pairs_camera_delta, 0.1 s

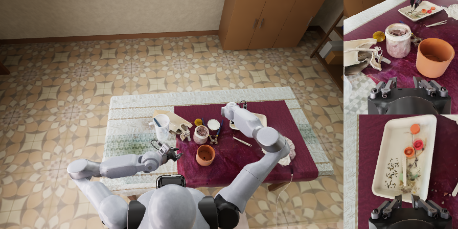R 448 42 1410, 34 22 91, -3 97 -22, 21. L 53 231 1228, 55 -1 84, 66 61 -43, 36. Camera 1281, 0 -55 -83

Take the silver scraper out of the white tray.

R: position x=+30 y=-10 z=+34 rotation rx=+0.2 ry=+1.0 rz=-0.1 grip=+1 | L: position x=+59 y=-7 z=+13 rotation rx=-1.7 ry=-3.2 rz=+1.0 grip=-1
